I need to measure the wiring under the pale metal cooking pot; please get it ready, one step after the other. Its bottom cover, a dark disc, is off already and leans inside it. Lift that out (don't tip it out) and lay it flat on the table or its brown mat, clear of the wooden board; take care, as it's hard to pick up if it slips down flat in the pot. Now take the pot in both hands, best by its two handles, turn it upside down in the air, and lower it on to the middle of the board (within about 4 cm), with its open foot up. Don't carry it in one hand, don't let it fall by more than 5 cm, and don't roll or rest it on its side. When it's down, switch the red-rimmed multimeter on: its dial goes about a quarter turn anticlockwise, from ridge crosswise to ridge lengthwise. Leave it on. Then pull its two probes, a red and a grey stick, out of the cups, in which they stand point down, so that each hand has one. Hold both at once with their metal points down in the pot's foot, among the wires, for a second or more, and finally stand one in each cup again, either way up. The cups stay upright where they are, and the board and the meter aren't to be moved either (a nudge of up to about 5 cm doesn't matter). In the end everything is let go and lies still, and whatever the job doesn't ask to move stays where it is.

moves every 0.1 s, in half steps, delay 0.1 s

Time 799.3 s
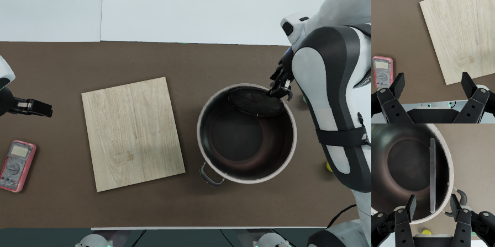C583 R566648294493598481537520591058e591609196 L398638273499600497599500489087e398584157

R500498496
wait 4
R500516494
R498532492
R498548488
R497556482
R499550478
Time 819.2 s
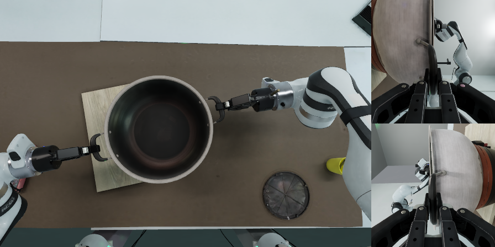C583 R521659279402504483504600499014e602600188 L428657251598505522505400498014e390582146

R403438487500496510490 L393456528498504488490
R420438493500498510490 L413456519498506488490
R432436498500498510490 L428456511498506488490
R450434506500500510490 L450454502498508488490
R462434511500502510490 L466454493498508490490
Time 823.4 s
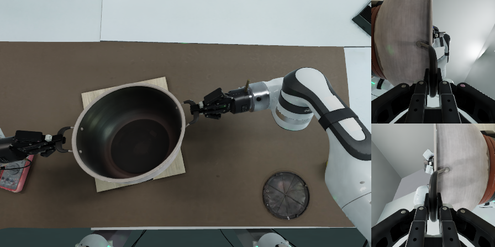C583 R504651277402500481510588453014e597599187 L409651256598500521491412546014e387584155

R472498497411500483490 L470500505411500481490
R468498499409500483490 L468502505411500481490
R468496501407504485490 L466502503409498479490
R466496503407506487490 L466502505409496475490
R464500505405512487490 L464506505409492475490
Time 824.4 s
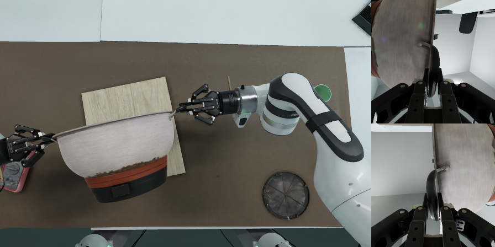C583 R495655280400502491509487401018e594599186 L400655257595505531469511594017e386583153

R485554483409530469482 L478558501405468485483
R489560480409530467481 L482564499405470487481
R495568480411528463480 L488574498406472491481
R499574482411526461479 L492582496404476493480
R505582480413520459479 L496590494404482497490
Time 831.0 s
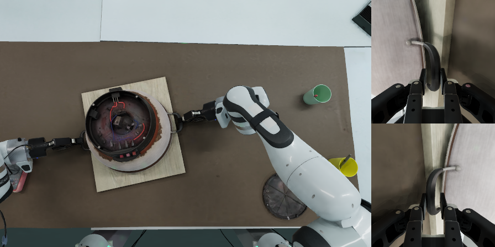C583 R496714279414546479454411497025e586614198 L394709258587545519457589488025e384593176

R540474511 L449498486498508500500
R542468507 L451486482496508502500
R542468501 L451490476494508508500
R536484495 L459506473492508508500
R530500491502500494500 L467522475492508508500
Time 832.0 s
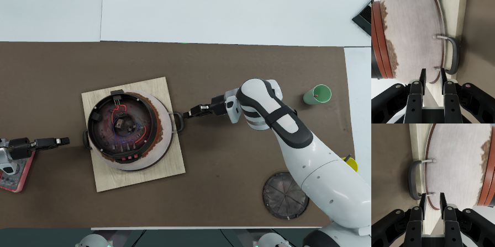C583 R502703282412544479457410494025e589611197 L387699256589542519459591490025e383591172

R514516492 L484540495494504506500
R506506496 L490530500496504504500
L496518504
L500506504
hold
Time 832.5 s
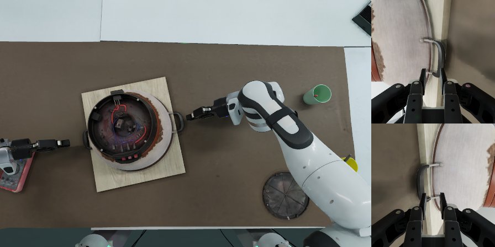C583 R504705280413545479455411495025e589610196 L385704255588545516457589487025e382593175

R498502502 L502494498
R500504502 L502494496
R500504502 L502494496
L502494496
L504494496
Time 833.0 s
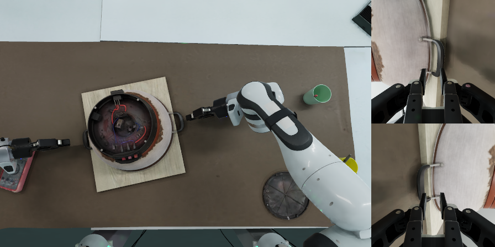C583 R504705280414546480454411494025e589609195 L385704256588545515456589488025e382593176

R498498504 L504494496
R498498504 L504494496
R498498504 L504494496
R498498504 L504496496
R498498504 L504496496
R498498504 L504498496
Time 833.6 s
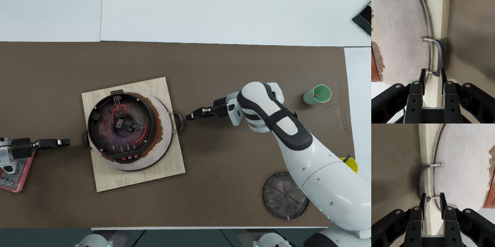C583 R504705280413546480454411494025e589609195 L385704256588545516456589488025e382593176

hold
hold
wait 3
R506482502 L492482500
R514464504 L486462498502500502500
R546446496502496494515 L472450493510506510504
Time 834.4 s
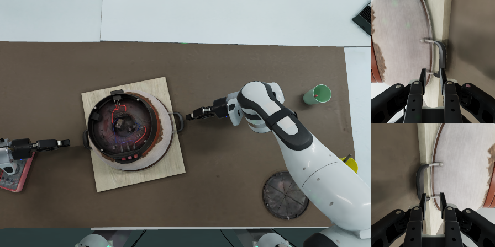C583 R504705281413546481455411494025e589608194 L385702255588545516456589489025e382592173

R576430485504494488515 L460444487517512517500
R619438466505490476514 L447460482529520527500
R652452447507488466500 L441480482537526535500
R672466432507488460500 L433500480546534542500
R677474424505488460500 L429512476550540548500
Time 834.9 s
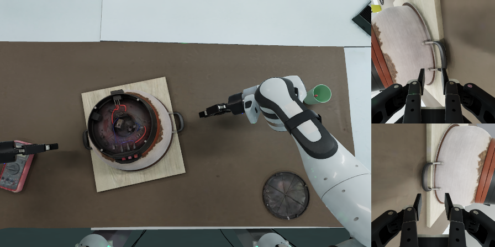C583 R524696280420557481445418485040e593601188 L376696251581557513442580513029e383588166

R677476420505486460500 L425514473550546550500
R677478420507486460500 L423514469550552552500
R675480422507484460500 L423510469548556552500
R675480422509484460500 L423510469546558552500
R675480424509482460500 L425508469542562553500
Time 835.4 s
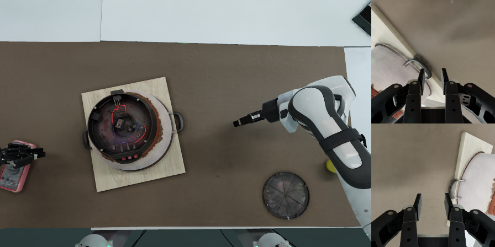C583 R557692271438576479428435475040e599591175 L362699244562578509433547558029e384585158

R675480424509482460500 L425508469540566551500
R676478426507482460500 L427508471536570549500
R676478426507482462500 L427508471532572549500
R676478428507482462500 L427510471526574549500
R676478430507482462500 L427508473522574549500
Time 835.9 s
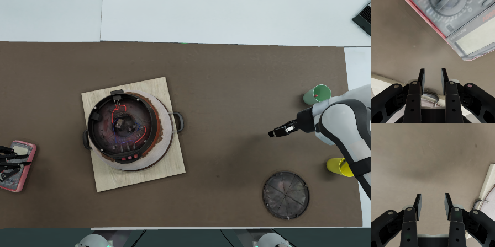C583 R587689263459589479419454464040e602586164 L348701237539592505456514589029e386583151

R676478430507480460500 L431506474518574545500
R674476430507480460500 L435506476513572542500
R674476432507482460500 L441504480509566538500
R674476436507482460500 L447504482507558534500
R670478438507482462500 L455502486505548528500
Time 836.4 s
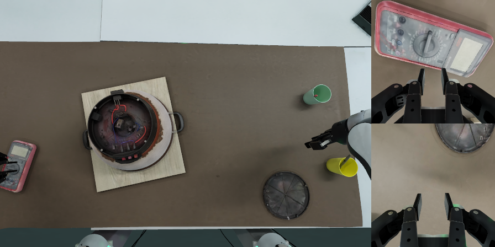C583 R620685253483596480415476453040e605583155 L334703231513599500501500600029e387582145

R666480440507482462500 L464500489503540522500
R644482447505484466500 L472498493503528516500
R624482454505486470500 L476496495502520512500
R591484463503490476500 L480496499502512508500
R567486472503492480500 L484496501502506506500
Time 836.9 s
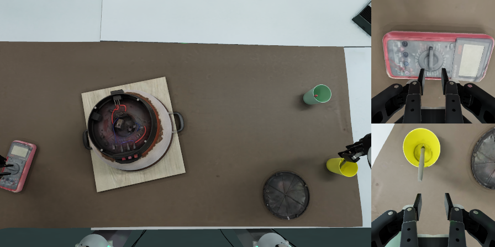C583 R649683245505598482417494444040e607581148 L329704229502600499525501597029e387582143

R541490479502494486500 L486496500502502506500
R527492483502496490500 L486496500
R519492485502496492500 L488494500
R519492485502498492500 L488494502
R517492485502498492500 L492494502
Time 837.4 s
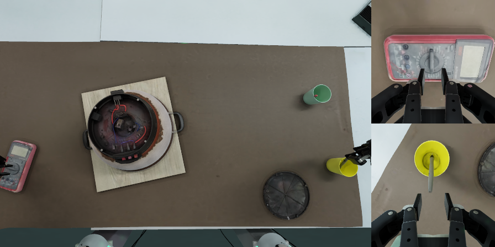C583 R652682244508598483418497443040e607581146 L328704229500600499526501597029e387582143

R517492485502498492500 L496496500
R513492486502498494500
R508494490
R502496494
hold
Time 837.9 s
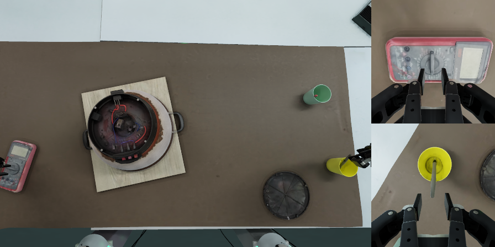C583 R654681242512598484419500441040e607581144 L328703229499600500526500597029e387582142

hold
R500502504
R500502504
R500502504
R500502504
R500502504
R500502504
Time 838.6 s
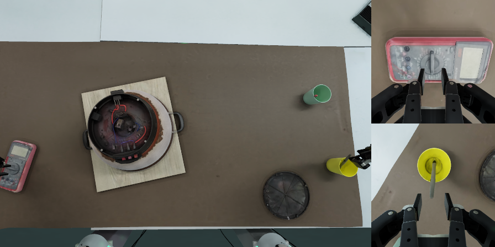C583 R654681241512598484419500441040e607581143 L328703229499600500526500597029e387582142

R500502504
R500502504
R500502504 L500512502
R500502504 L500520502
R500502504 L500522502
R500502504 L498526502
R500502504 L496526502
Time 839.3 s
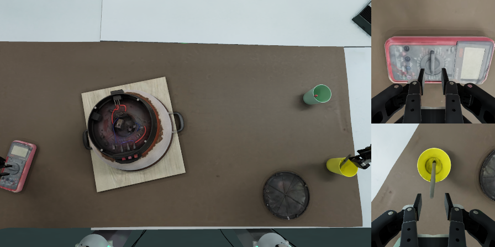C583 R654681241512598484419500442040e607581143 L328705228499600500525500597029e387582143

R500502504 L494528504
L494528504
L494530506
R502498502 L494530506
R502496502 L494528506
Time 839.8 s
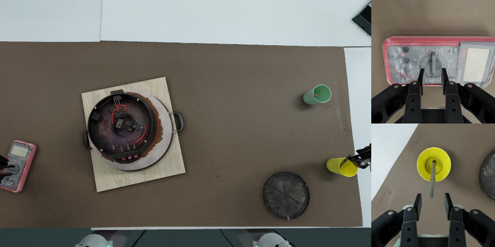C583 R654682242512598484419500442040e607581144 L328708228498600500526500597029e387582144

R502496502 L494522506500500498470
L494516508500500496470
L496512508500500496471
L496512508500500496486
L496512508500500496492
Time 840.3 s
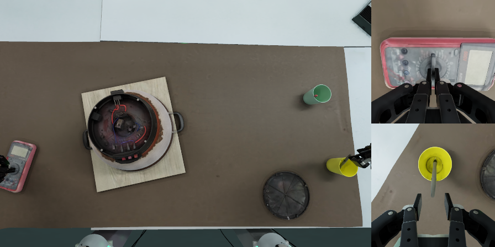C583 R654681242512598484419500442040e607581144 L328709228498600500525501597007e387582145

L496512508500500496492
L496512508500500498492
L496510508
L496510506
L496510508
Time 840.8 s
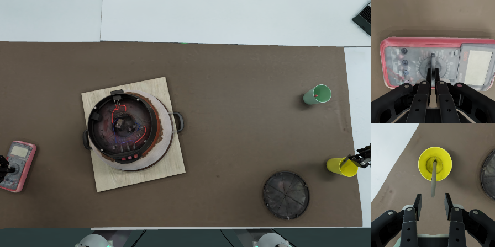C583 R654681242512598484419500442040e607581144 L328709228499600501524500597007e387582145

L496510508
L496510508498480498492
L496510508498456498492
L496510506498412500492
L496510506498380500492
L496510506498364500492
L496510504498396500492
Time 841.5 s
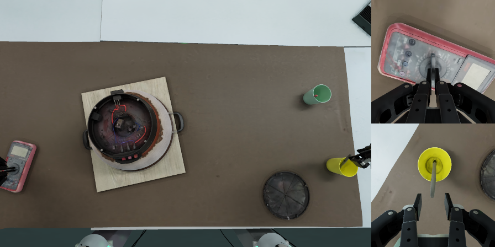C583 R654681242512598484419500442040e607581144 L328709228500600501480499598007e387582145

L496510502498392500492
L496510502498378500492
L496510500498364498492
L496510500498398498492
L498510498498416498492
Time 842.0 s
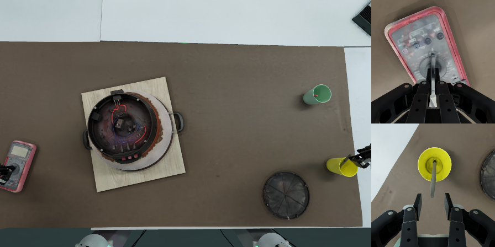C583 R654681242512598484419500442040e607581144 L328709229499600501414499551007e387582146

L498510498498424498492
L500510498496446498492
L500510498496468498492
L500510496496484498492
L500510496496492498492
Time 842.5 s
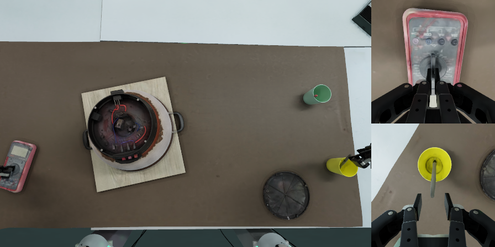C583 R654681242512598484419500442040e607581144 L327709230500600501403500523007e387582146

L502510496496494498492
L502510496496494498492
L502510496
L502510496
L502510496
